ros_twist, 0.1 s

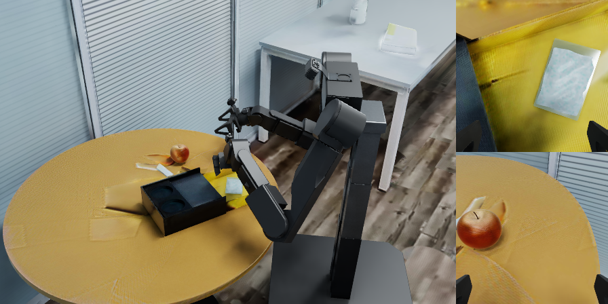R 447 -232 124, 94 0 -35, 0 -100 0, 99. L 367 70 107, 25 -34 -91, -92 -36 -13, 87. Camera 161 1562 1229, 11 -82 -56, -99 -14 0

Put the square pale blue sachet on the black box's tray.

right_twist: {linear: {x: 0.000, y: 0.000, z: 0.000}, angular: {x: 0.00, y: 0.00, z: 0.00}}
right_gripper: {position: 0.099}
left_twist: {linear: {x: -0.073, y: -0.122, z: -0.022}, angular: {x: 0.34, y: 0.48, z: -0.78}}
left_gripper: {position: 0.088}
